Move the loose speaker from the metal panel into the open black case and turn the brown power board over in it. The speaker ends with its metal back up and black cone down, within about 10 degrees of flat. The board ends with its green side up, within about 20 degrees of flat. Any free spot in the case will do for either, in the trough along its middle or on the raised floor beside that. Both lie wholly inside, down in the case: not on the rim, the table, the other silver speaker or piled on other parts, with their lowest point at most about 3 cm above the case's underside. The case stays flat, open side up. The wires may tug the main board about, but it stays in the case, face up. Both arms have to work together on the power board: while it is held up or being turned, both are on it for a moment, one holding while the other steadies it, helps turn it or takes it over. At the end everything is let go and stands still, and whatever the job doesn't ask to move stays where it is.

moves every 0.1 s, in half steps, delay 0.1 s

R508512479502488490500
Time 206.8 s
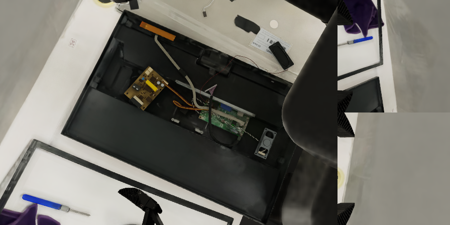C579 R472693368421556526531499595106e598657320 L470694242432557547558502581105e579626169

R519526457505476482500
R519528448507470480495
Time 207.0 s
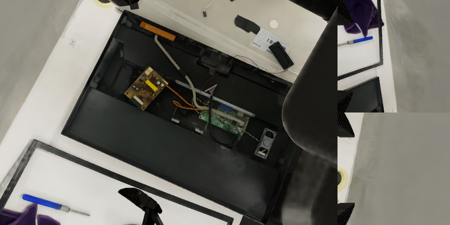C579 R473695365423560522525497597106e599656322 L470694242432557547558502581105e579626169

R522530445506468478495e516480567
R521528447506468478494e510480568
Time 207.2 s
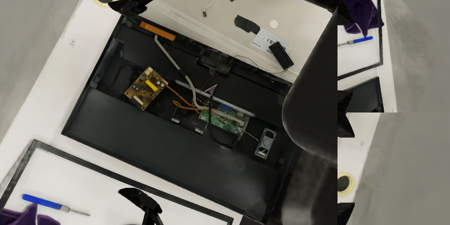C579 R476698359426565515514494599104e601655328 L470694242432557547558502581105e579626169

R520528450507470480500
R519528448507470480495
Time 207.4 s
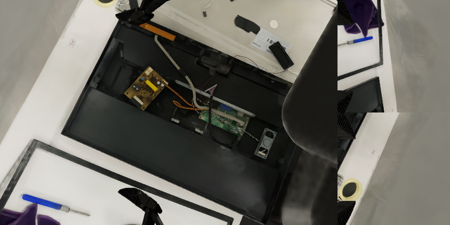C579 R478701354430571508503491600101e601653334 L470694242432557547558502581105e579626169

R519528448507470480500
R517526449507470480500
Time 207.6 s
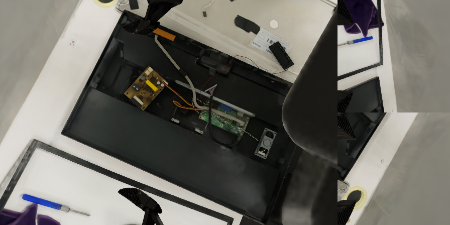C579 R481705349435576502491489599098e601651339 L470694242432557547558502581105e579626169

R518528446507468480500
R519528448507468480500
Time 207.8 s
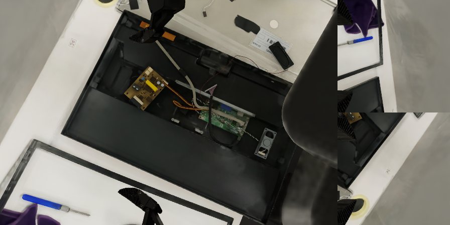C579 R483708344441580497480489597097e598649344 L470694242432557547558502581105e579626169

R522530449506470478500
R520530450506470478494
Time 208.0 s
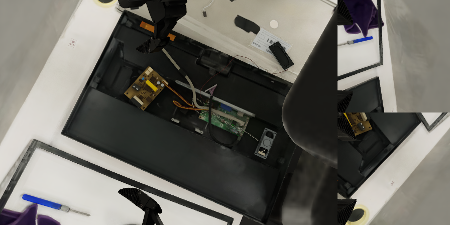C579 R485711338448585492468489594097e595647349 L470694242432557547558502581105e579626169

R518530451507470480494
R521530452507470480493
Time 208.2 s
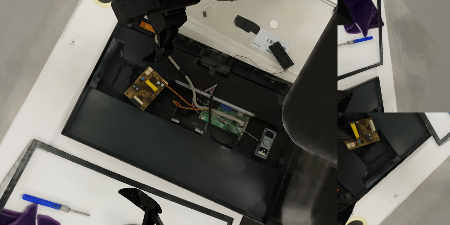C579 R487714333456589489458490590095e591646353 L470694242432557547558502581105e579626169

R523530451507468480495
R510516474506480489500
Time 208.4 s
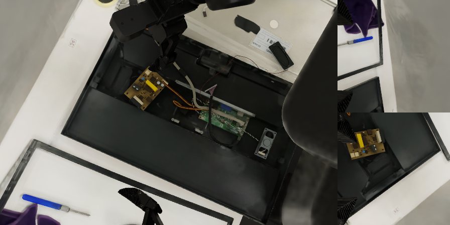C579 R490717327464592486447492585091e586644355 L470694242432557547558502581105e579626169

R508514479504484489500
R512520473504482485500
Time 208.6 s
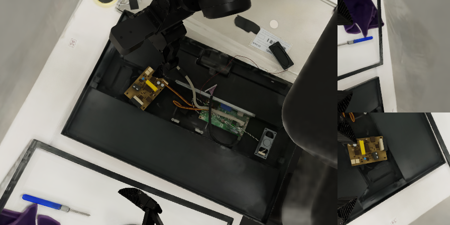C579 R491719324469594485441493581089e582643357 L470694242432557547558502581105e579626169

R512520471505482487500
R504508483504490494500
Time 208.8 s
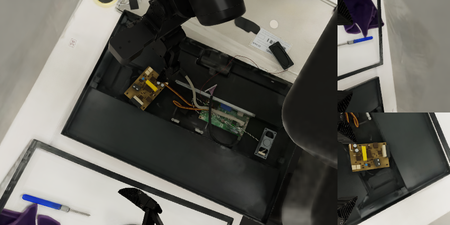C579 R493721322475595485436495577089e578642358 L470694242432557547558502581105e579626169

R505508487502492495500
R507510486501490493500
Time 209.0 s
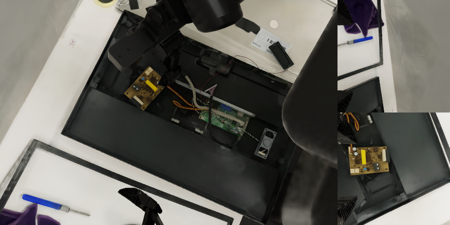C579 R493722320477596485433496574089e575642358 L470694242432557547558502581105e579626169

R506510484501490493500
R502506488502492495500
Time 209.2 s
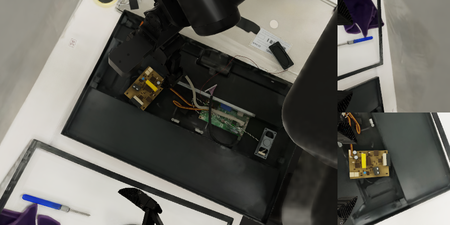C579 R494723318480597484431498572089e573642358 L470694242432557547558502581105e579626169

R503506488502492495500
R504506489502492495500
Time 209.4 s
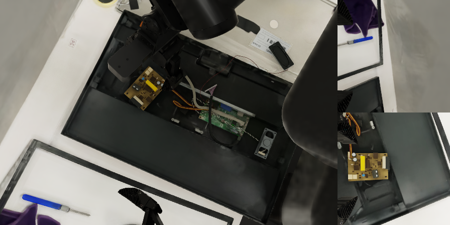C579 R495724317483597484429499570089e571641358 L470694242432557547558502581105e579626169

R504508489502494495500
R501506493501496497500
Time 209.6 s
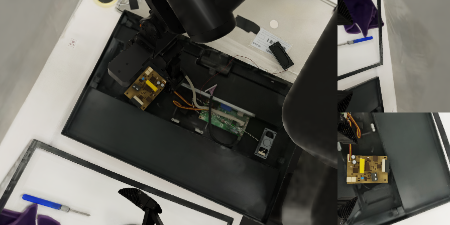C579 R495724316485598484427500568089e570641358 L470694242432557547558502581105e579626169

R500502496
Re494494507
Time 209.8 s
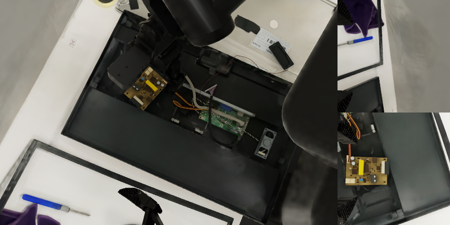C579 R496725315486598484426500567089e569641358 L470694242432557547558502581105e579626169

Re494494507
R498500505
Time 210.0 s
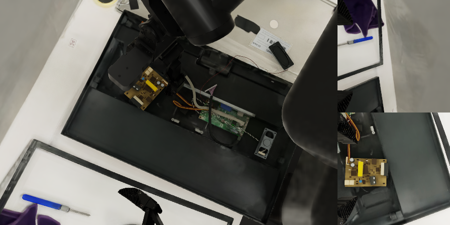C579 R496725315486598484426501567089e568640358 L470694242432557547558502581105e579626169

hold
hold
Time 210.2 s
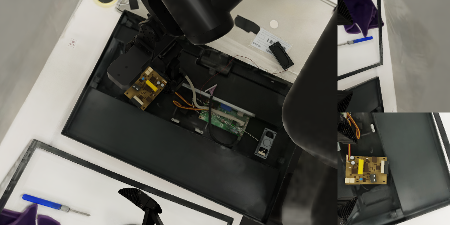C579 R495725315486598485426500567089e568640359 L470694242432557547558502581105e579626169

hold
hold
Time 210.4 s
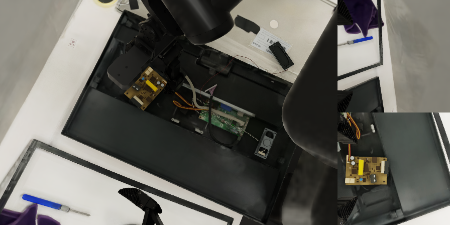C579 R495725315486598484426500567089e568640359 L470694242432557547558502581105e579626169

hold
hold
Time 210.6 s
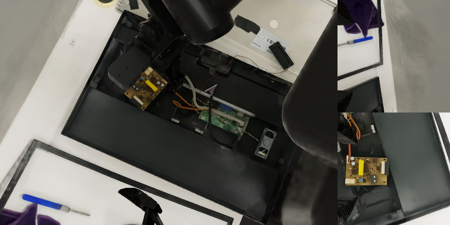C579 R496725315486598484426500567089e568640359 L470694242432557547558502581105e579626169

R497518499511500491495
R495536498521502482495
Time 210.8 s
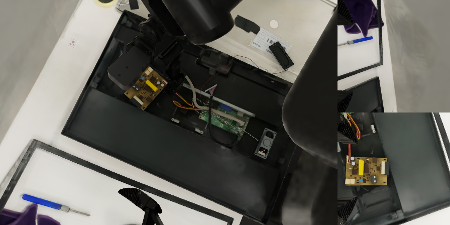C579 R496726316487598486426500567089e566640358 L470694242432557547558502581105e579626169

R492524491512500488500
R491522495510500489500
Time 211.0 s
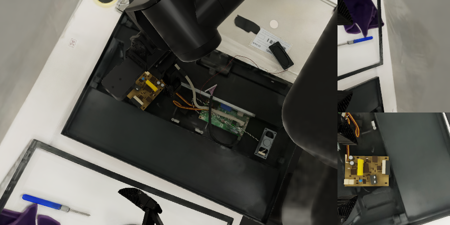C579 R495729315493599492426500568085e560641354 L470694242432557547558502581105e579626169

R494526502514502487500
R493524494514502487500
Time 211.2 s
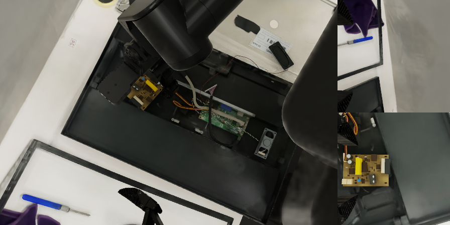C579 R495732315497600497427500568085e556641351 L470694242432557547558502581105e579626169

R497516497509500492500
R497512499
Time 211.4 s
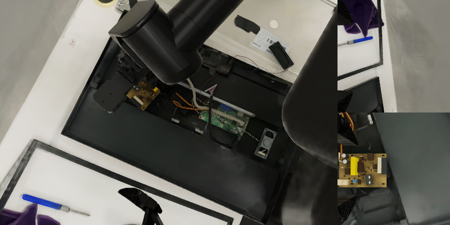C579 R495734314501600501427500568085e552642347 L470694242432557547558502581105e579626169

R498514501
R499514498
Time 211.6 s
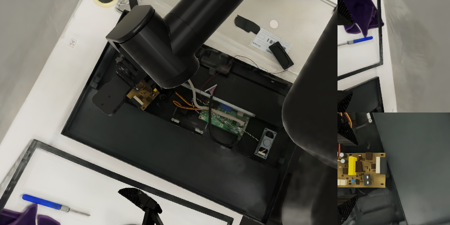C579 R494735315502600502427500568085e550642346 L470694242432557547558502581105e579626169

R501516497
R502516499502500499500
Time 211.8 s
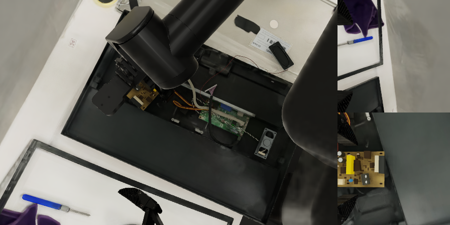C579 R494737315502600502427500568085e550642346 L470694242432557547558502581105e579626169

R502512499
R502506495499500498460
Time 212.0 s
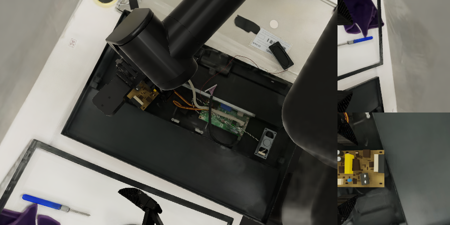C579 R494738315502600503427500568085e550642345 L470694242432557547558502581105e579626169

R501502497499500498460
R500500496500500500460
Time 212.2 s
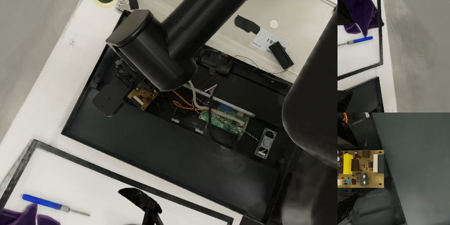C579 R494739315502600503427500568070e550643345 L470694242432557547558502581105e579626169

R498498496500500500460
R498498496500500500460
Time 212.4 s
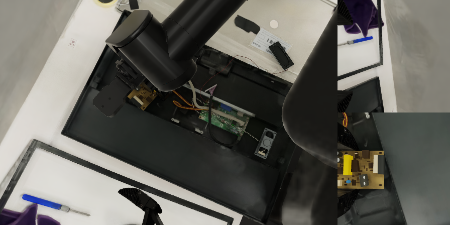C579 R495739315503600503427500568063e550643344 L470694242432557547558502581105e579626169

R498500496498500501460
hold
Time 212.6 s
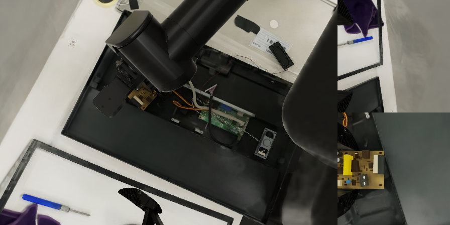C579 R495739315503600503427500568063e550643344 L470694242432557547558502581105e579626169

R498474496491500508490 L509500520507516501500
R498448494481500517490 L517498540514530503500
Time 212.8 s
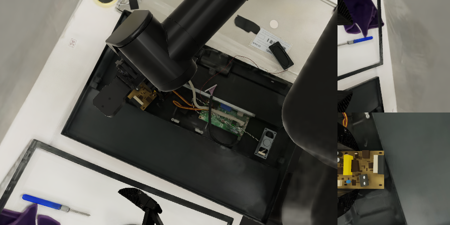C579 R494738314502600501427500568063e551643346 L470694243433556549560501580105e579626168

R499446498478500520490 L522502541514534503500e446496445
R503454497476498521490 L521502543514534503500e441500449
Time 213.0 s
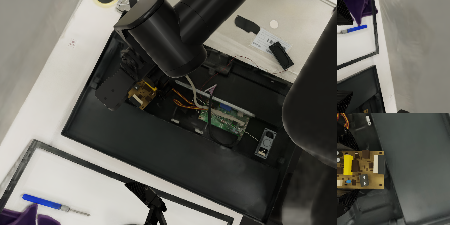C579 R494732314495600494427500568063e557642351 L472693247439552559569498573105e575626164

R506464493472498521490 L522504545514536503495
R507472495472498521490 L522502545514536503495
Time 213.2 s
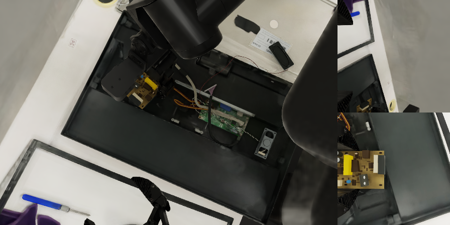C579 R494728312487598484426501567063e565641356 L474693252447548570578495563105e569626159

R507478495472498521490 L521502543514536503494
R508480492470498522490 L520502546517534504500
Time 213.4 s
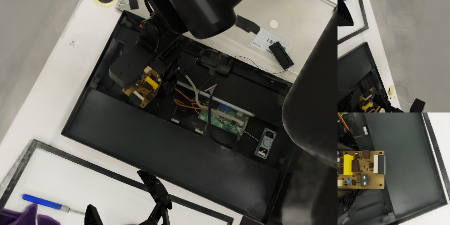C579 R494725311480594474425502566063e574640360 L477693257457544579586492551102e564628158

R508482494470498522490 L517502545517534504500
R509482496472498521490 L520502546514536503500
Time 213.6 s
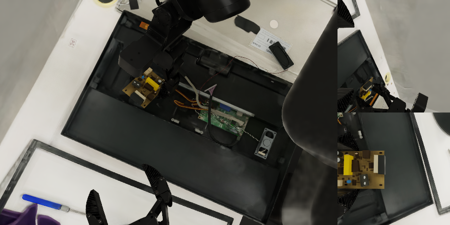C579 R494722309473589462423503564063e582639363 L479693262467538586591490539099e559630157

R510484498471498519490 L517500545514536503500
R510486498471496519490 L518500547517534504500
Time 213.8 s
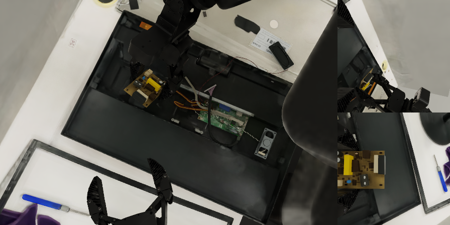C579 R494720307466581452422504562063e589637364 L482693267479533592596489526099e553634157

R511486500471496519490 L518502547517534504495
R512486497471498519490 L520502546516536502495
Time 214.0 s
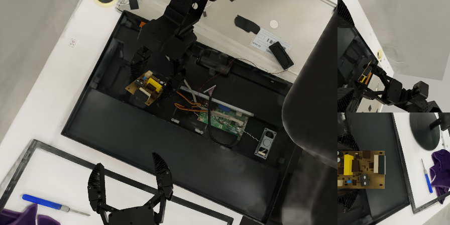C579 R494717306461572443420505560063e593635365 L484693271491527596599489513099e548637159

R510488498471498519490 L516500548515534504495
R511488495471498519490 L516500548515534504500
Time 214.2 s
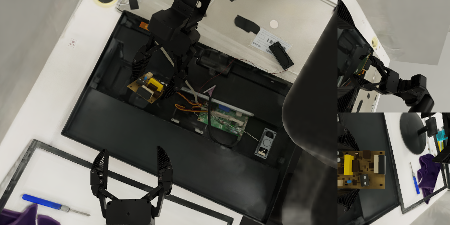C579 R495715305457562435419505558063e597635365 L487692276503521598599490499095e542641163

R507488497472498521490 L519498549516536502500
R508488494472496521490 L516498548516534502500
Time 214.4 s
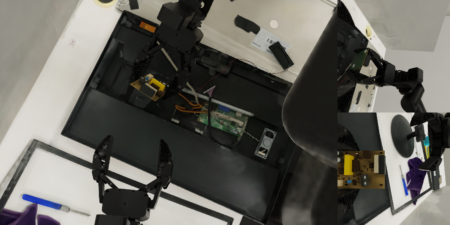C579 R495712304453551428418504557063e598636363 L490692281516516597598491485093e536645167

R507488495471498519490 L514498548517534504500
R505486496471498519490 L517498549517534504500
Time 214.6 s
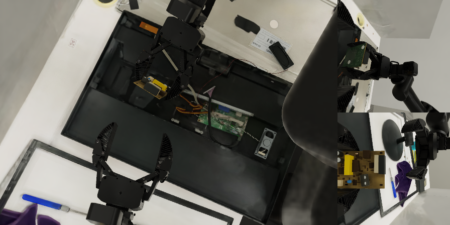C579 R496710303451539422416504554063e598639360 L492692285529510595596493472093e530649173

R504496498482500510490 L505500533510518502500
R503498501486500508490 L505500526507516501495
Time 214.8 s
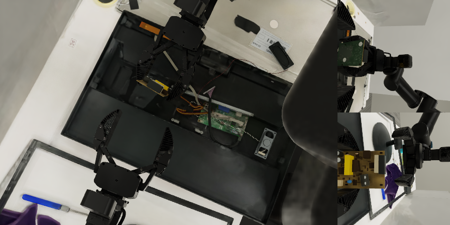C579 R496709302450528418415504553063e596642356 L494692290538505592592496462093e525652180

R503488497482498514490 L513500525509522501495
R501492497483500512490 L509496531512520502500
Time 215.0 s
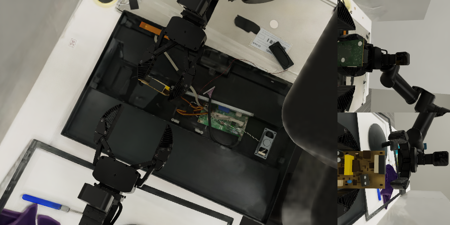C579 R497707301450521416415503552063e595644354 L495692292545503589589497455092e523654184

R496498502490500507490 L504500520507512501500
R498492501487498510490 L499502509
